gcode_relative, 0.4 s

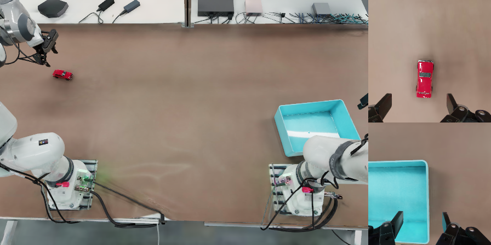R 279 -790 207, -2 9 -100, 10 -99 -9, 63. L 586 711 139, -1 0 -100, -99 16 1, 85. Camera -201 -28 1073, 42 3 -91, 2 -100 -2

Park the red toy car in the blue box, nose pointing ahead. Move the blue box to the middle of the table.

T1 G91 G1 X-2.6 Y-1.6 Z-12.6 A0.0 B0.0 C0.0 S63.8
T2 G91 G1 X0.5 Y2.0 Z-13.6 A-0.3 B0.0 C-1.1 S84.8
